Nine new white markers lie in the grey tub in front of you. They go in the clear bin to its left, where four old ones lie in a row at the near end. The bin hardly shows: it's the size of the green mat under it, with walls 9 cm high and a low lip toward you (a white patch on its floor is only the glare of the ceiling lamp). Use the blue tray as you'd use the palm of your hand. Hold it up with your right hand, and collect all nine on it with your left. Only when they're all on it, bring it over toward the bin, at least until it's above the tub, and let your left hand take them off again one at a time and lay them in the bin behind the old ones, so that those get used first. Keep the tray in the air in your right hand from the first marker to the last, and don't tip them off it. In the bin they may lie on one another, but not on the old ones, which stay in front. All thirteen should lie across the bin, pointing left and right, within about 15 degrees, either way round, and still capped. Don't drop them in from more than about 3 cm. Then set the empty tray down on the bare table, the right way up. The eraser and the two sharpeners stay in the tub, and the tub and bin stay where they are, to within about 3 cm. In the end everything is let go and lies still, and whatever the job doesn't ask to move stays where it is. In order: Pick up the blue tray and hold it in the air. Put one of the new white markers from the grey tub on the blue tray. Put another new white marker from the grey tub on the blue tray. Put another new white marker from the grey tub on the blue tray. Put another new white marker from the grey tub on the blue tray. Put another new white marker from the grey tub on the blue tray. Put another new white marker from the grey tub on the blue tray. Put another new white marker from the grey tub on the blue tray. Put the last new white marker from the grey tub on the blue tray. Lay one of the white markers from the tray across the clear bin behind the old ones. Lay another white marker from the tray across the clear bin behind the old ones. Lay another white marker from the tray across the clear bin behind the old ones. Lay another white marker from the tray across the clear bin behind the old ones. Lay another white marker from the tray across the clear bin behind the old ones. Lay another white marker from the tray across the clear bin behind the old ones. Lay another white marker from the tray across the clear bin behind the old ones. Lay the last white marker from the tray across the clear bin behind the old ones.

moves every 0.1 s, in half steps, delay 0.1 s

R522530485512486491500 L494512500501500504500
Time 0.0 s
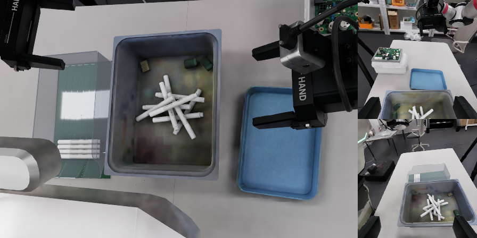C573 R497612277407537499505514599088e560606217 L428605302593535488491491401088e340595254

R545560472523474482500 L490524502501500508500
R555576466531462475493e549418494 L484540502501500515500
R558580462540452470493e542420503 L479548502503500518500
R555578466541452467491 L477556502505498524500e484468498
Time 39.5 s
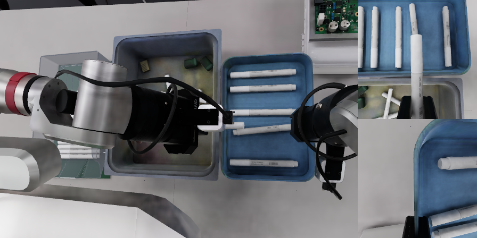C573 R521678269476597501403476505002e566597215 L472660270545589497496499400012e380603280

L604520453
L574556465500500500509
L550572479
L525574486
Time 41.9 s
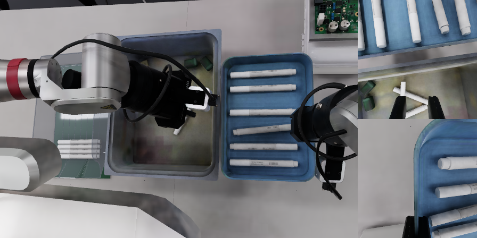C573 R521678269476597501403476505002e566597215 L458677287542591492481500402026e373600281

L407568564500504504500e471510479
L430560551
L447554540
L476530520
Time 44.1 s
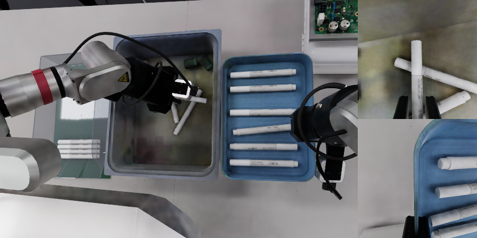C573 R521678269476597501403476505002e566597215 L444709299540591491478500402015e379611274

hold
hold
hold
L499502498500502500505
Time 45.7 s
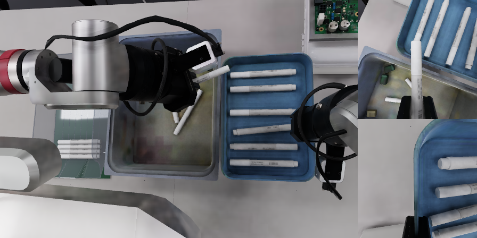C573 R521678269476597501403476505002e566597215 L468658293537592514536500407012e381599283

L616528468500468500500
L609546471500474500500e624518478
L581558475500484500500e591510476
L557562487503494501500
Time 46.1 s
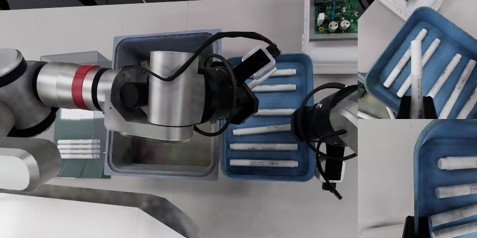C573 R521678269476597501403476505002e566597215 L491664287534591523557499418012e406605280

L527556492
L506546493
L498526501
L499508498
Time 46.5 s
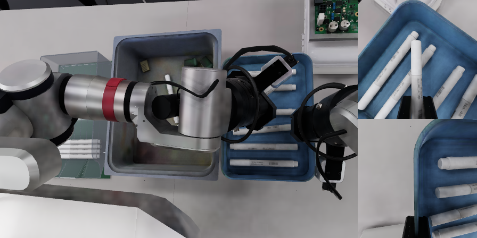C573 R521678269476597501403476505002e566597215 L497674286533591524558501419012e413608276

hold
hold
hold
L500500500498500501514
L500498500498500501509
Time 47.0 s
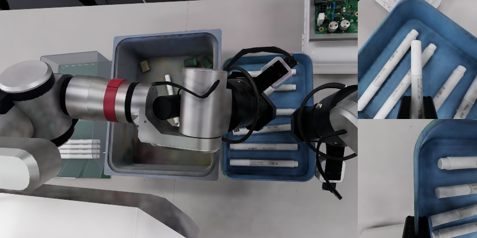C573 R521678269476597501403476505002e566597215 L497675286533591524558501419014e413608276

L492468501
L483440500
L435446499501494497500
L389464496501486497500
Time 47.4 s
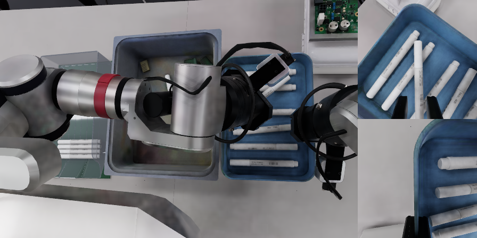C573 R521678269476597501403476505002e566597215 L493667286533591524559500419022e409607278

L367500494500476500500
L368522491500470500500
L371552488499470503500e389554434
L378570489498470501500e395560410
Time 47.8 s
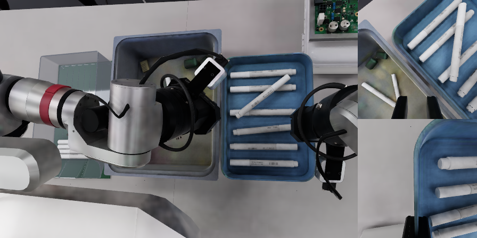C573 R521678269476597501403476505002e566597215 L467668285529591531573500431022e387610276

L401596487496470500504
L420610492498476501500
L450606492499488503500e472538423
L472594494e495540425
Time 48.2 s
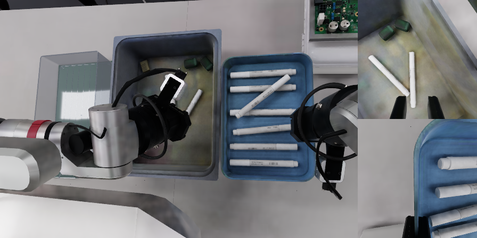C573 R521678269476597501403476505002e566597215 L448687283523591535584500445024e372619261

L492550495
L495514498
hold
hold
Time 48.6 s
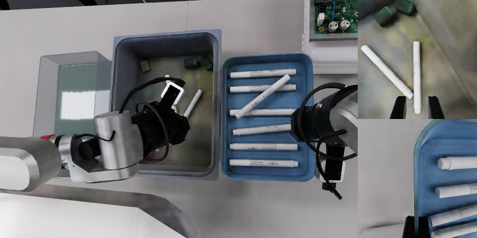C573 R521678269476597501403476505002e566597215 L446696283522591535584500447024e372623253

hold
L509524513
L518548525
L516556524e536522476
L510558515e533524464
L503550501
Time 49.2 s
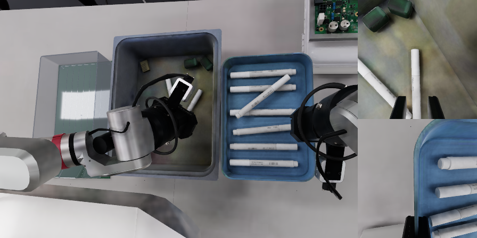C573 R521678269476597501403476505002e566597215 L449706287523591535584500446024e377626251

L500536500
L500518500500500500484
L498506501500500500484e502506484
L500500500500500500491e501506485
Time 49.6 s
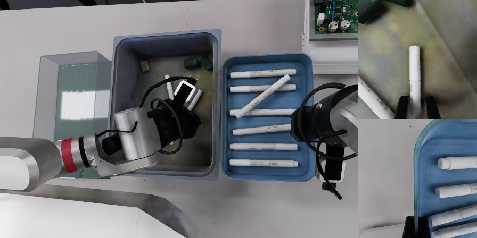C573 R521678269476597501403476505002e566597215 L450712287522591535584500446015e380628248

hold
hold
hold
L500464500500500500505
L500426500
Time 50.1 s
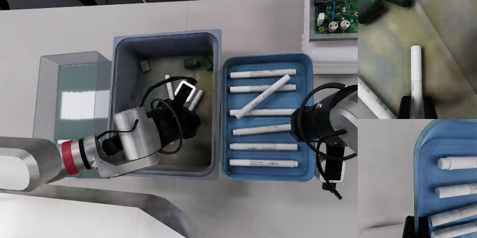C573 R521678269476597501403476505002e566597215 L450710287522591535584500446012e380628247

L509392501499506498500
L515374499500512500500
L532368500502516499500
L544372496501520497500
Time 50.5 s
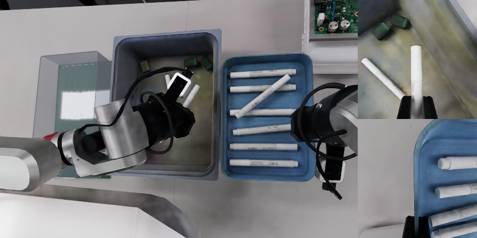C573 R521678269476597501403476505002e566597215 L451688286523592533581500442012e376625252

L567382489501524497500
L584392485502524499500
L607420478501524497500e589430620
L614446480504528500500e609444578
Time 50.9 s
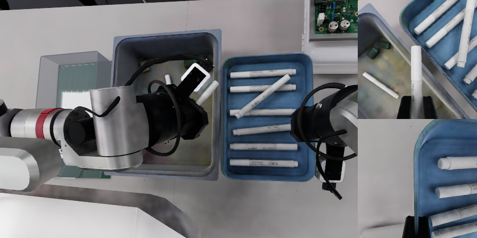C573 R521678269476597501403476505002e566597215 L466666282529592528571499430012e386619266

L623488468501522502500
L626514471503520501500
L599542473502514499500
L572556481502506499500
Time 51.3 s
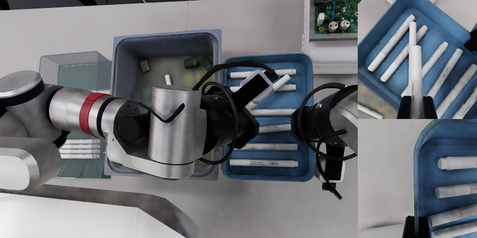C573 R521678269476597501403476505002e566597215 L491665277532591524560500420012e407613273

L534556489
L512546493e512504491
L499528498e500500500
L500506500
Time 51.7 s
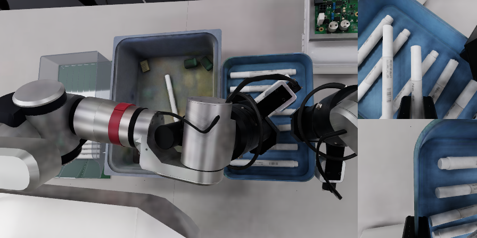C573 R521678269476597501403476505002e566597215 L497675275533591524559501419012e414614270

hold
hold
L502498499499500498514
L502498499499500498509
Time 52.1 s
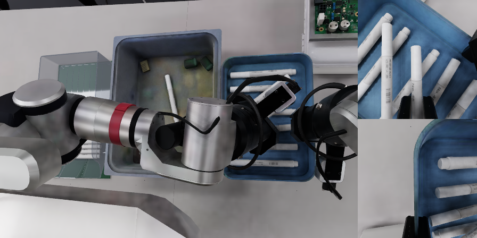C573 R521678269476597501403476505002e566597215 L497675275533591524558501419014e414614270

L494466502
L490436506
L450448532498526501500
L411476552497552503500
